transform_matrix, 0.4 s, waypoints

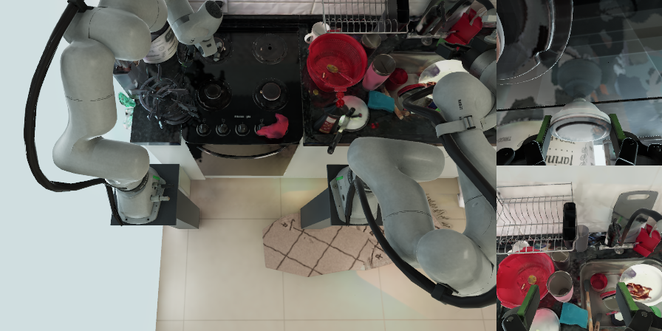R 352 -612 439, 84 0 -55, 0 -100 -1, 90. L 569 274 35, 5 45 -89, -99 10 -1, 70. Camera -249 9 1227, 27 -1 -96, 0 -100 1
right matrix: 0.549 -0.002 0.836 0.352 -0.009 -1.000 0.004 -0.612 0.836 -0.010 -0.549 0.439; gripper: 0.090
left matrix: -0.087 -0.995 0.052 0.569 -0.886 0.101 0.452 0.274 -0.455 -0.007 -0.891 0.035; gripper: 0.070

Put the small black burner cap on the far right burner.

left matrix: -0.225 -0.969 0.101 0.574 -0.865 0.246 0.438 0.243 -0.449 0.011 -0.893 0.096; gripper: 0.029
